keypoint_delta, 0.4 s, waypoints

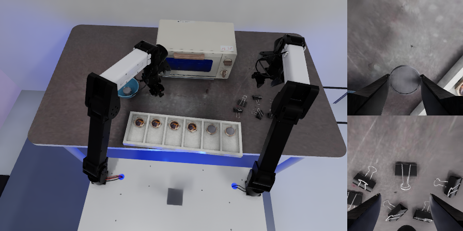R 426 752 581, 0 100 1, 99 0 10, 58. L -77 769 558, 3 100 2, 46 0 -89, 38. Camera 857, 1 87 49, 100 -2 0

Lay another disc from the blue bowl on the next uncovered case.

R500500500496500500505500501 L631501387497499512505499489
